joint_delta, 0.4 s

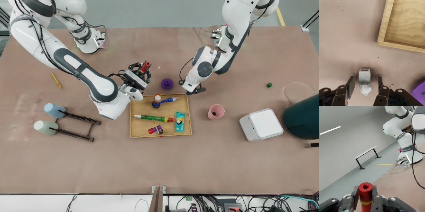R joints -7 51 46 -91 39 87 -98, 342 -52 248, -87 49 -9, 47 76 -45, 24. L joints -34 22 -7 -132 -20 141 -37, 326 194 17, -33 -8 -94, 25 -97 0, 40. Camera 829 28 933, -34 -2 -94, 0 100 -2

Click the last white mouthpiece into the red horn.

R500500500500500500499476 L504493499494498501506499
